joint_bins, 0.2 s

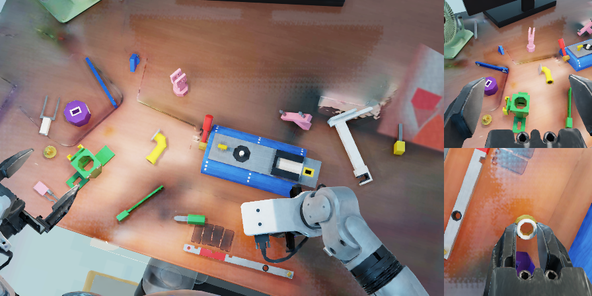R joints -35 -40 50 -11 -4 24 70, 201 -50 25, -18 45 -87, 93 37 0, 20. L joints 19 24 72 -37 -16 48 -84, 173 280 178, 89 -35 -28, -37 -93 0, 84. Camera 97 3 961, 22 6 -97, 26 -96 0

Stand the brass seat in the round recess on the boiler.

105 135 117 118 136 168 140 0 128 128 128 128 128 128 128 255
